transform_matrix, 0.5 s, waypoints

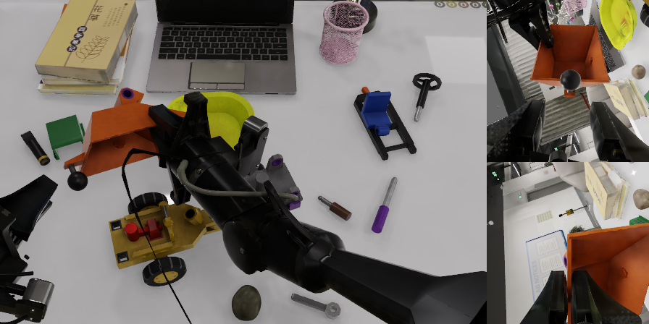R 407 65 232, 81 58 -10, -25 20 -95, 3. L 297 194 228, 89 -45 -11, 10 42 -90, 38. Camera 6 -37 726, 56 -1 -83, -1 -100 0
right matrix: 0.530 -0.254 0.809 0.407 -0.790 0.197 0.580 0.065 -0.307 -0.947 -0.096 0.232; gripper: 0.003
left matrix: -0.452 0.102 0.886 0.297 -0.786 0.423 -0.450 0.194 -0.421 -0.900 -0.111 0.228; gripper: 0.038

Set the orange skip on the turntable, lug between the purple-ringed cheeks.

right gripper: 0.000
left matrix: -0.457 0.094 0.885 0.327 -0.786 0.423 -0.451 0.183 -0.417 -0.901 -0.119 0.224; gripper: 0.037
